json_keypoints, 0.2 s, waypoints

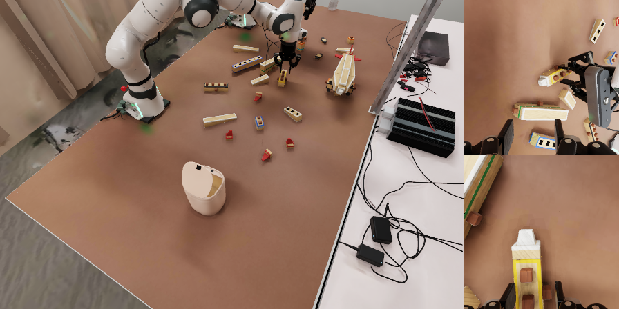R 492 17 56, 3 1 -100, 96 26 3, 44. L 479 273 237, -1 -68 -73, 1 -73 68, 45. Camera 861 -1146 848, -33 52 -78, 87 50 -3
{"right": {"points": [488.5, 16.6, 176.3, 460.7, 8.8, 55.5, 522.8, 25.7, 57.2]}, "left": {"points": [480.1, 354.9, 324.4, 478.8, 249.2, 258.8, 478.4, 297.0, 214.3]}}

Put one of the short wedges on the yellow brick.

{"right": {"points": [495.4, -15.3, 229.3, 464.5, -14.6, 108.2, 533.8, -20.2, 110.5]}, "left": {"points": [480.2, 355.2, 324.5, 479.0, 249.6, 258.8, 478.6, 297.1, 214.6]}}
